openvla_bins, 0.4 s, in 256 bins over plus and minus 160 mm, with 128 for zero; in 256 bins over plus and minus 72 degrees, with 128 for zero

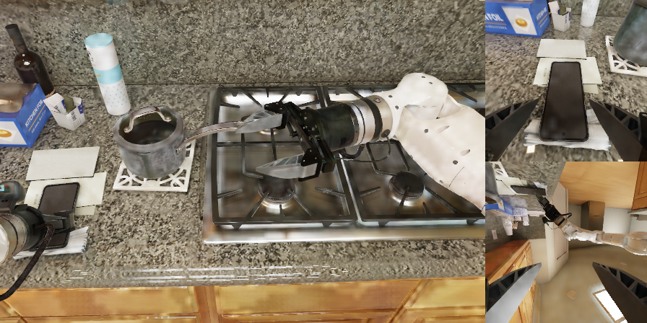R 16 -25 550, -94 24 -24, 34 68 -65, 86. L -388 119 735, -9 1 100, 99 -10 9, 85. Camera 657, 0 -69 -72

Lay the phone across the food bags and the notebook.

128 128 128 128 128 128 255 131 105 76 128 128 128 255
